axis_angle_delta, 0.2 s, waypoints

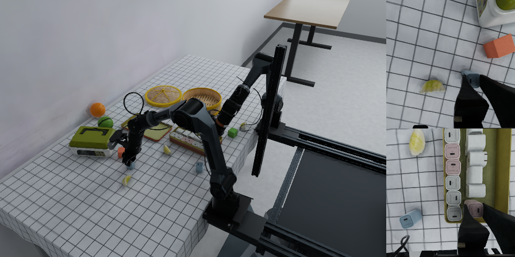R 174 29 46, 33 -1 -95, -7 -100 -1, 29. L 425 298 38, 31 6 -95, 21 -98 1, 29. Camera -213 932 875, 37 -70 -61, -88 -47 1

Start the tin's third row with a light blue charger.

right position: 0.1 -0.2 -0.6; rotation: -0.97 0.18 -0.15 0.9; gripper: 1.7
left position: -0.2 -0.2 -0.3; rotation: 0.28 0.79 -0.54 0.9; gripper: 1.7
